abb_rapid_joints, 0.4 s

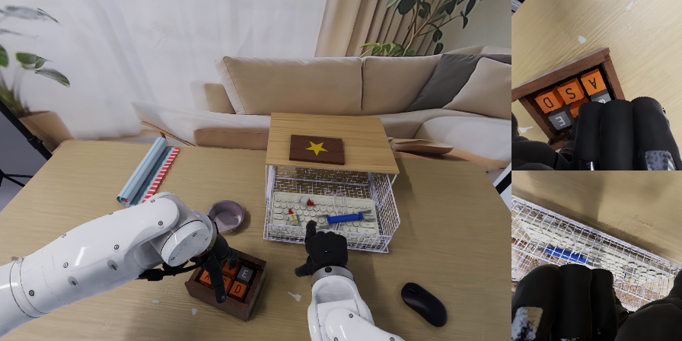R joints -90 -55 46 -108 -85 44 24, 432 -179 76, 36 16 -92, -89 34 -29, 98, tips -45 -84 211, -28 -215 210, -20 -127 106, -7 -125 94, 13 -116 90. L joints 46 -53 -22 -107 44 17 -69, 355 85 105, -54 0 -84, 83 -10 -54, 92, tips -61 96 206, -43 219 207, -19 130 105, -5 129 94, 12 123 88. Camera 93 -24 719, 70 1 -72, 1 -100 -1
T_ROB_R: MoveAbsJ [-90.5,-54.5,46.4,-107.7,-85.0,43.7,23.8], vmax, fine, tool0;
T_ROB_R: g_MoveTo 98.0;
T_ROB_R: Set_thumb [-44.9,-84.3,211.2];
T_ROB_R: Set_index [-28.4,-215.0,209.8];
T_ROB_R: Set_middle [-20.3,-127.4,106.3];
T_ROB_R: Set_ring [-6.7,-125.3,94.4];
T_ROB_R: Set_little [13.5,-116.0,89.8];
T_ROB_L: MoveAbsJ [46.1,-52.5,-22.4,-107.0,43.7,17.1,-68.7], vmax, fine, tool0;
T_ROB_L: g_MoveTo 91.8;
T_ROB_L: Set_thumb [-60.8,96.1,205.5];
T_ROB_L: Set_index [-42.7,218.8,206.6];
T_ROB_L: Set_middle [-19.2,130.0,105.5];
T_ROB_L: Set_ring [-4.6,128.6,94.2];
T_ROB_L: Set_little [12.0,122.7,87.7];

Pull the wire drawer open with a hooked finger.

T_ROB_R: MoveAbsJ [-94.6,-54.8,48.0,-110.0,-86.8,43.6,24.2], vmax, fine, tool0;
T_ROB_R: Set_index [-28.3,-214.9,209.9];
T_ROB_L: MoveAbsJ [46.3,-52.5,-22.0,-106.7,43.9,17.2,-68.8], vmax, fine, tool0;
T_ROB_L: g_MoveTo 92.0;
T_ROB_L: Set_index [-43.1,219.2,206.4];
